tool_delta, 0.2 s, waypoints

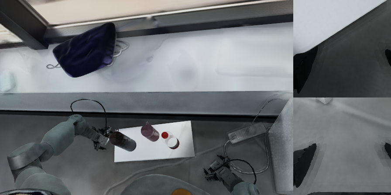R -60 1253 153, -44 73 53, 77 0 64, 92. L -628 1248 291, 17 98 -10, -54 1 -84, 92. Camera 1260, -28 88 39, 95 31 0

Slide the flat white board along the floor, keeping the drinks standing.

R500501501500500500500 L498501498499499501500
